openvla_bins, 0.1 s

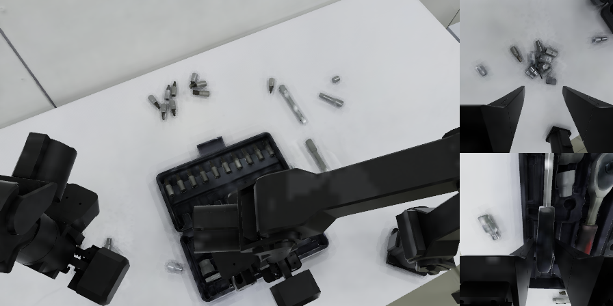R 63 163 660, 3 43 90, -41 -82 40, 20. L -225 161 590, -1 45 89, 91 37 -18, 50. Camera 703, 0 -43 -90

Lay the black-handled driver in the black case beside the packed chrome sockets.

128 128 128 128 128 128 104 128 128 128 128 128 128 146
